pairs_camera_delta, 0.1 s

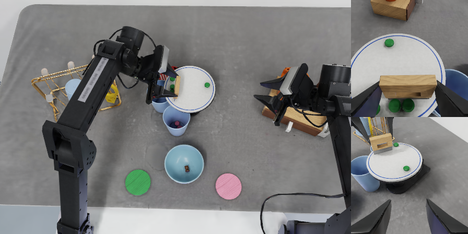R 232 -70 827, -73 -21 65, 51 -80 31, 39. L -3 -92 901, 78 30 54, -11 92 -37, 58. Camera 976, -2 -37 -93

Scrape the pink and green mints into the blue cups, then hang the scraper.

R: rotation rx=+0.0 ry=+0.1 rz=-0.1 grip=+1 | L: position x=-26 y=+0 z=-1 rotation rx=+0.3 ry=-0.9 rz=+0.4 grip=-41
